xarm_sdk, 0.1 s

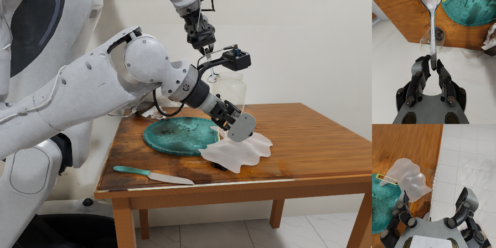R 450 -246 161, 80 12 -59, 15 -99 0, 121. L 444 131 276, 44 31 -84, -89 23 -38, 13. Camera 282 -727 364, 10 92 -38, 99 -11 0
right.set_servo_cartesian([449.9, -246.0, 161.2, -179.9, -53.6, 8.3])
right.set_gripper_position(850)
left.set_servo_cartesian([444.2, 130.6, 276.5, -155.7, 22.0, -94.9])
left.set_gripper_position(93)

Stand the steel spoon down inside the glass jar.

left.set_servo_cartesian([484.7, 167.6, 285.8, -153.7, 31.0, -100.0])
left.set_gripper_position(0)
